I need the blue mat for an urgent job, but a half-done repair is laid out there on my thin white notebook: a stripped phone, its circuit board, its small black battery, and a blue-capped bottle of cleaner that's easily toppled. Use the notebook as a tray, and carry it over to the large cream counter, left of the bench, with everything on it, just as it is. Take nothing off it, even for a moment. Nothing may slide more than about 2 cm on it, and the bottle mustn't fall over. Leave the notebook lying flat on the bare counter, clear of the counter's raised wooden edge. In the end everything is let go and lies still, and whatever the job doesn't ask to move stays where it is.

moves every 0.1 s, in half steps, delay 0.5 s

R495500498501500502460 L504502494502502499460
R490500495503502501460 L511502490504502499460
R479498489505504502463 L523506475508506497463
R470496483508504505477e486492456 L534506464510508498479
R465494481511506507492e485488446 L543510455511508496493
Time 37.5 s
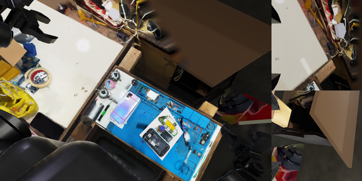C573 R615688270526559576595498469094e535649169 L415657366550583525546499411095e375622269

R461498476508506505500 L548510451512508493500
R462500482506506506500 L539510456509506495500
R467498480505506509500e477488466 L539510456506504494500
R465496481508508510500e481486460 L544510452507502491500
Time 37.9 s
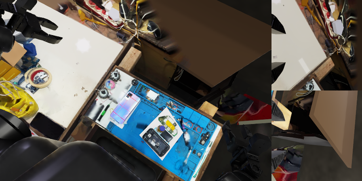C573 R610687269526556579594503467055e531649166 L420658361552581527543503410055e376625264

R464500477505508509500 L549512446507500489500
R474500486505504507500 L532508465504500494500
R476498487505506507500e492488471 L532510465500498494500
R472498482504508511500e492484465 L542512457498494488500
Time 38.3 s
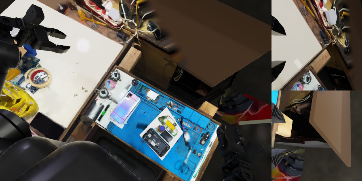C573 R603686266526553581593510463053e526647159 L429660352557577530539507408053e379631253

R463502479502506512500 L551516447496494484500
R463500481503508514500 L549514448495490485500
R463502479504510516500 L550516446492488484500
R470500481503510514500e491482469 L546514451493490486500
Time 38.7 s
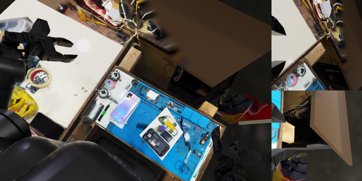C573 R597685262528551581590517459053e521645154 L436662344561572533541508409053e384636243

R470502481501510515500e502480463 L544514452488486485500e524504455
R465504479497508516500 L546514451484482485500e524500455
R467504486499506515500 L537514457487488488500
R473500484498506513500e493486481 L540512458487486488500
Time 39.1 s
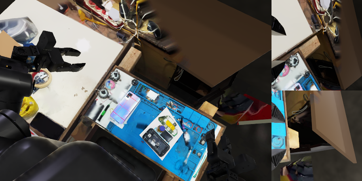C573 R589686259526552581585527455053e517642149 L446665334566566535548499412053e390639233

R469502479498510518500e497484475 L544518452480482486500
R475504484496506512500 L538510463485488488500e511496477
R473506484496506512500 L536512464484488491500e506494481
R468504482496508518500 L536520453478484493500
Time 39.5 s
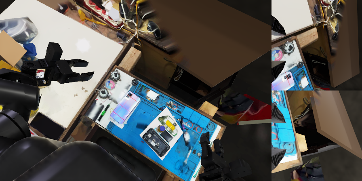C573 R583686256525555580579537450053e513639145 L455668325569563537556486418053e397641223

R476504485497506514500e509486478 L537512461482488492500
R480500486496506512500e521484469 L538510463483488493500
R465510479492504518500 L540516458476486494500
R473506484495504515500 L529514464482490496500
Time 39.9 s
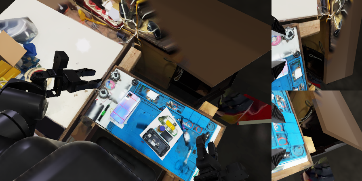C573 R577687253523559577572544446053e512637142 L462672317569562537563472428053e403641217

R480504486496504512500 L524516468482490498500
R472506482493504515500e516488479 L535522455476490498500
R477504485494504513500e528486471 L528520464478494499500
R475510484491500512500 L530520466479496501500e497506516
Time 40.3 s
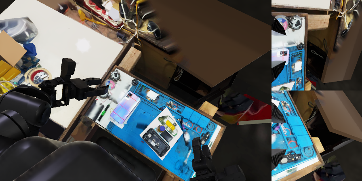C573 R570688250518565574563550441053e511635139 L471675307570563534568457440053e405641214

R467512484489502517500 L538522459475494503500e500508517
R476508485492502513500e520492484 L535522462479496501500
R479506489494502513500e534488475 L539522460480502503500
R469516479489498517500 L546524451476504504500e517516528
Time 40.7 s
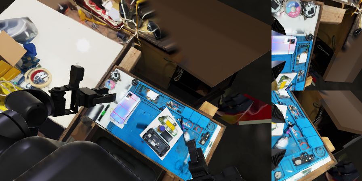C573 R565688247514568571557554437053e511634138 L478678299569567528570448451053e405641214

R471512485490498514500 L541520462480504503500e504512528
R477510485490500512500 L539524460481508507500
R471510485489500517500e545486477 L545526454480514509500
R479508489492498513500e555480469 L540518462483512506500e478508551
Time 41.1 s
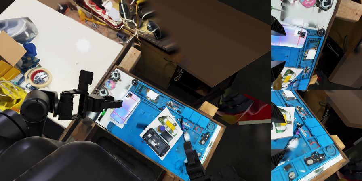C573 R559690244507574567550556434053e514633136 L485683291566573519573444462053e407643217

R470516481490494512500 L538520463486516507500e463504569
R466514483489496517500 L536526453485522512500
R476510487492496513500e529494492 L534518464488518509500
R481510490493496509500e533492492 L527516475492516507500e486502567
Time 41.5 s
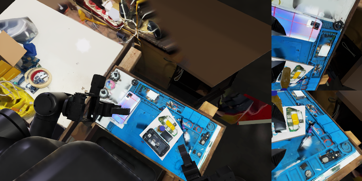C573 R553691242498578562543557430053e518632134 L493688282563578504574442467053e409646224

R479510489491496510500 L523516477492514507500e480498573
R480508490493496511500 L521514475492516507500
R489506493496498506500 L517510481494512506500
R489506493495498504500 L513508489498508505500
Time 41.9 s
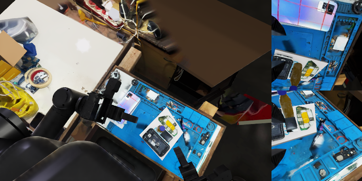C573 R548693239488581557540556428053e526630131 L501691274558581489574443464053e406647236

R488504496498498505500 L511506490497506503500e495496538
R492504496498498505500 L509506490497506503500e492494541
R492504496 L506506494499506503500
R495504498497500503500 L508504493497506503500
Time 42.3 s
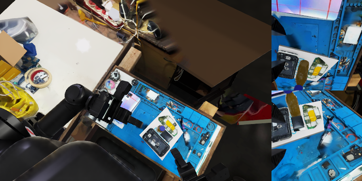C573 R544695236482583552539555426053e530630130 L505694269552583479573444460053e405648247

R495504498 L505504496
R495504498499498503500 L505504496499504503500
R494504496 L506506494e498496524
R495502498499500503500 L505504496498502501500e494494525
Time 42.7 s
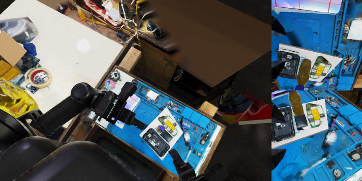C573 R542695236478584551538555425053e531630131 L507695267550583475572445458053e406648252

hold
hold
hold
hold
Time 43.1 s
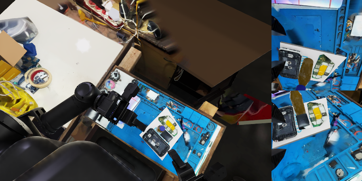C573 R541696235477584550537555425053e532630131 L508696265548584472572445458053e407648254

hold
hold
R499506503 L504504499
R499512504 L508510497
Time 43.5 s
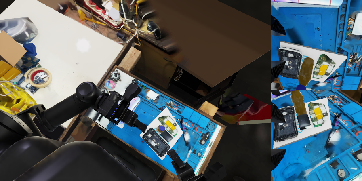C573 R541696235476584549537555425053e532630131 L508696265547584472572445457053e407647257

R498522511 L517520494501502502500
R495530515 L524528489
R492534518500502500500 L526530484
R492534518 L524534485
R489526517 L522526486
R489520517 L521518486e508502505
R488510515 L516508486e503500509
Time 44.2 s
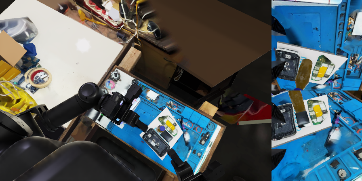C573 R540700237476584549537554425053e531632133 L511700265546584472572446457053e409648256

R490504512e510502503 L509504488
R492504507e513498500 L507502491
R491502503 L508500493
R490502502 L508498493
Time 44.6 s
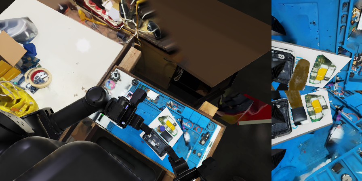C573 R538706240477584549536554424053e530634136 L516706262546584472572446457053e413649255

R491500503 L509496490
R491494503 L509492490e497498510
R489490504 L507486489e493496511
R489486504 L505482490
